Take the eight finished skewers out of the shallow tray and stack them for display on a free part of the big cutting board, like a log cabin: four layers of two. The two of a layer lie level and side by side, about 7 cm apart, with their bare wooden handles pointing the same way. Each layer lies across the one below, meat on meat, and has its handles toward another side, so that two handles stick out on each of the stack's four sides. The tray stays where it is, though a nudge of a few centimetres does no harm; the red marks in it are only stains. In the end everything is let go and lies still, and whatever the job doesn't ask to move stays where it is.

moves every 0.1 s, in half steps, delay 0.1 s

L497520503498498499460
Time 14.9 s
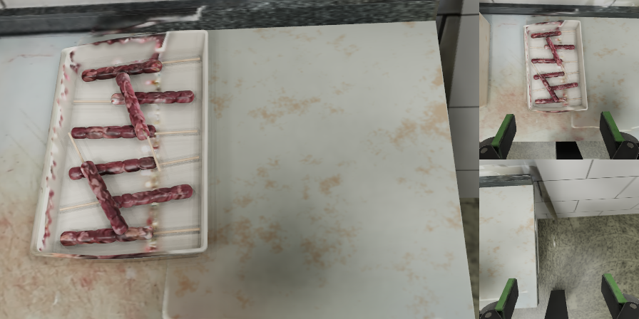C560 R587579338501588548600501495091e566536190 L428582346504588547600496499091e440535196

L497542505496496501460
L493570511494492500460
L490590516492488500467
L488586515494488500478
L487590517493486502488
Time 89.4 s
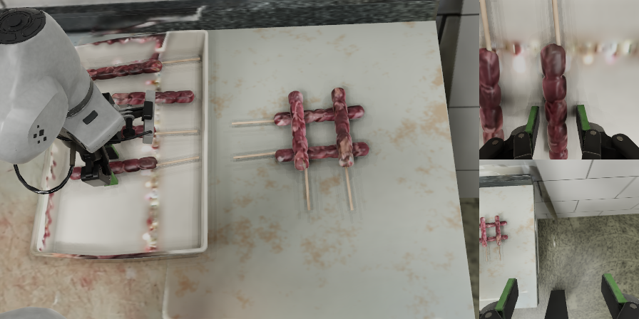C560 R587579338501588548600501495090e566536190 L421712369501600500509500400044e415548322

hold
hold
hold
hold
hold
hold
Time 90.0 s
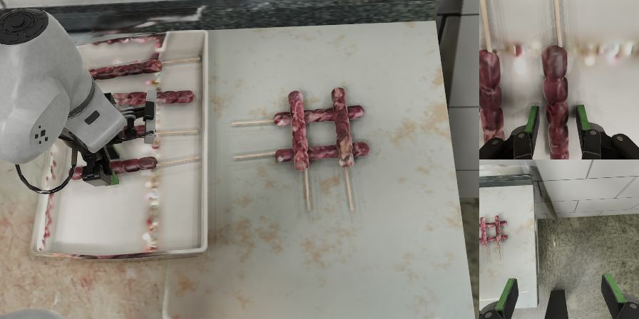C560 R587579338501588548600501495090e566536190 L421712370500600500509500400044e416548322

hold
L498500499500498500460
L498500499500498500460
L498498499500498500460
L500498500500500500470
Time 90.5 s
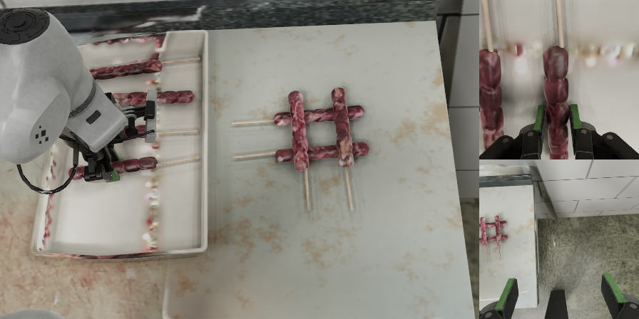C560 R587579338501588548600501495090e566536190 L421712370500600500511500401021e416548322

L500498500500500500480
L500498500500500500480
L500476500500500500481
L500456500
L502418499
L503382497
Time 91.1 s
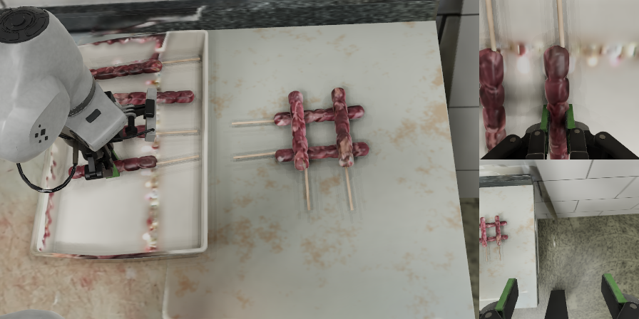C560 R587579338501588548600501495090e566536190 L421711371500600501511501401019e416546321

L535364486
L564360478494502500490
L587390469493506502490
L596424466493506502490
L594452465493504502490
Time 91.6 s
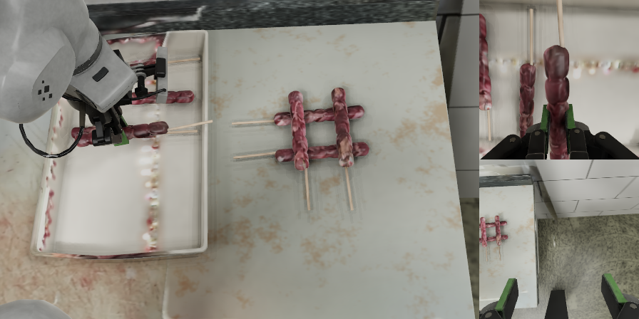C560 R587579338501588548600501495090e566536190 L432693375501600503510503401019e419535313

L568472469493502502490
L569480473493500502490
L570482479493500504490
L581482482493500504490
L566482485493500504490
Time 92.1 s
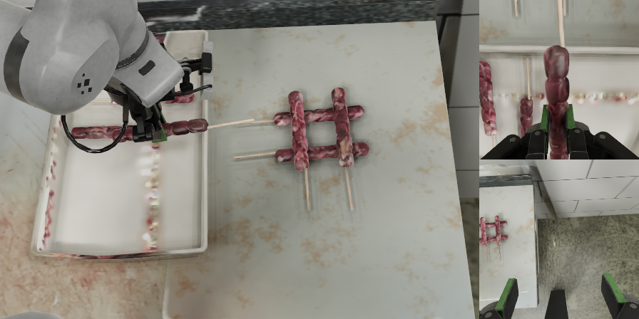C560 R587579338501588548600501495090e566536190 L448690373502600503507502400019e426532312

L569482489495500505490
L570482494495500505490
L580484496
L565484497
L571488496
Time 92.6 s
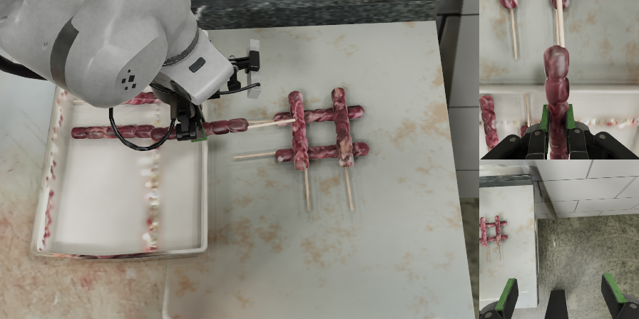C560 R587579338501588548600501495090e566536190 L463690372501600502506502400019e433532313

L573490497
L583492497495500503490
L569494498
L573498499
L577502500
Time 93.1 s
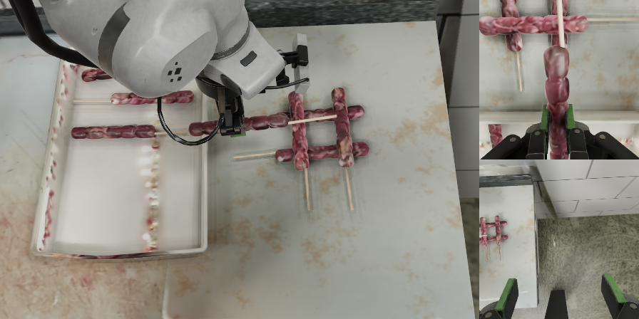C560 R587579338501588548600501495090e566536190 L478688372501600502505502400019e441533314

L587504500
L572504501495500503490
L577510500495500503490
L577514500493500502490
L578518502493500502490
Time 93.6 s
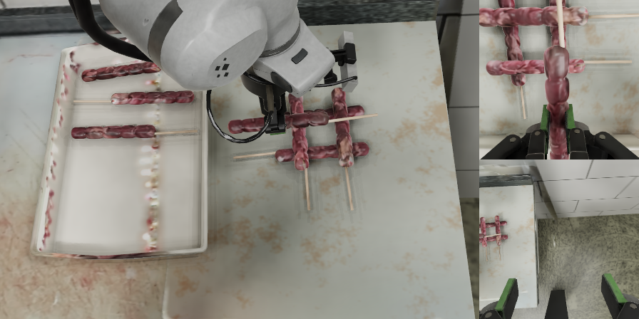C560 R587579338501588548600501495090e566536190 L494689372501600503504503400019e448536316

L572526503493500502490
L564532502
L549532501495498503490
L528526503
L514526504
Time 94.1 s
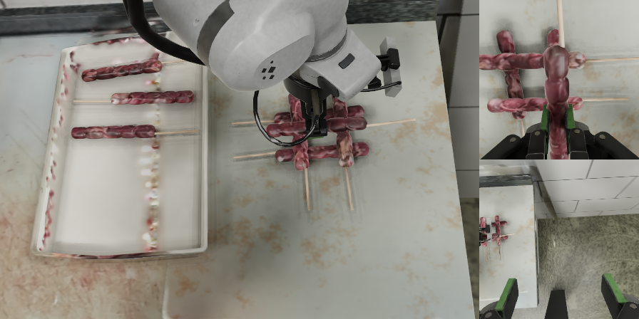C560 R587579338501588548600501495090e566536190 L506694372502600502503502400019e454541319

L505524505
L501522504
L501520504
L501514504
L501514504
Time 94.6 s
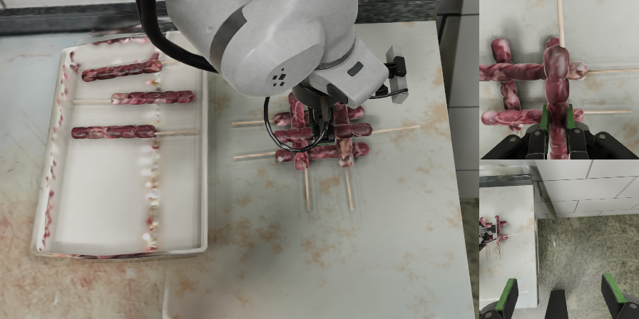C560 R587579338501588548600501495090e566536190 L507698372501600501504501400019e456544321

L501514504
L499516504
L499514504
L499510504
L501504504
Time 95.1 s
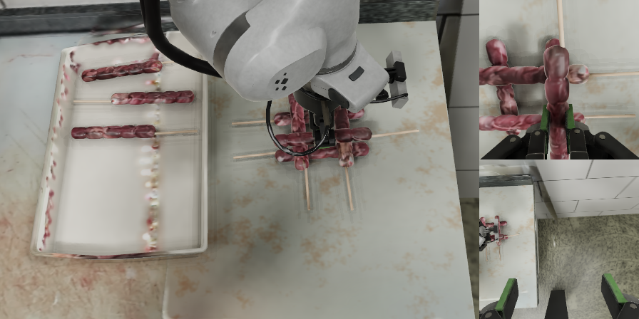C560 R587579338501588548600501495090e566536190 L507701372500600500504500400019e457546322

L501500504
L501498504
L501498504
hold
hold
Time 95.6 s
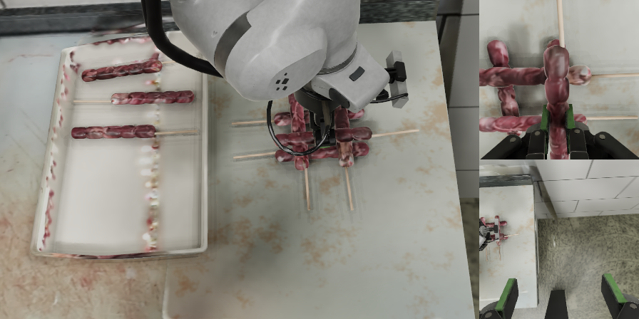C560 R587579338501588548600501495090e566536190 L507701373500600500504500400019e457547323

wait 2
L499508498
L499514498
L501514498
L502514501
L502514501
L503510503
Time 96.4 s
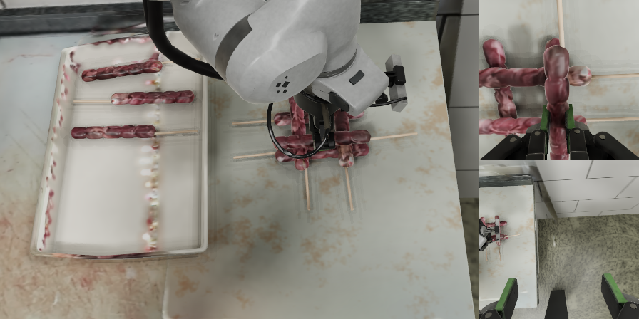C560 R587579338501588548600501495090e566536190 L507703373499600500504500400019e458548323

L503508503
L503504503
L503502503
hold
hold
hold
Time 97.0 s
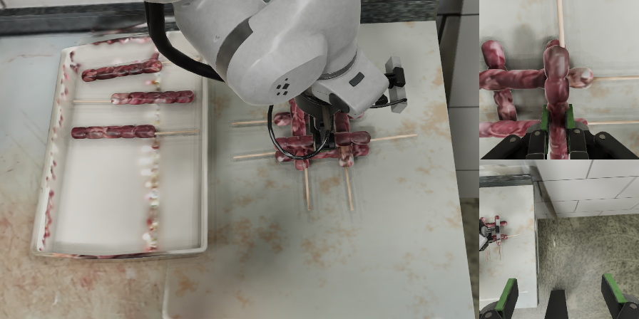C560 R587579338501588548600501495090e566536190 L507704373499600500504500400019e458548323

hold
hold
hold
hold
L500500500500500500525
